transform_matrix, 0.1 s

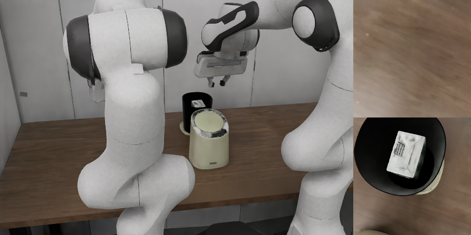R 506 -141 220, 6 12 -99, 21 -97 -11, 36. L 430 211 225, -2 -5 -100, 34 -94 4, 63. Camera -704 366 782, 84 -25 -47, -28 -96 0
right matrix: 0.976 0.207 0.063 0.506 0.198 -0.972 0.124 -0.141 0.087 -0.109 -0.990 0.220; gripper: 0.036
left matrix: 0.938 0.345 -0.024 0.430 0.343 -0.938 -0.049 0.211 -0.040 0.038 -0.998 0.225; gripper: 0.063

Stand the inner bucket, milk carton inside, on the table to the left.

right matrix: 0.998 -0.058 0.004 0.545 -0.059 -0.997 0.056 -0.149 0.001 -0.056 -0.998 0.223; gripper: 0.038
left matrix: 0.972 0.233 -0.003 0.429 0.233 -0.972 0.002 0.239 -0.003 -0.003 -1.000 0.234
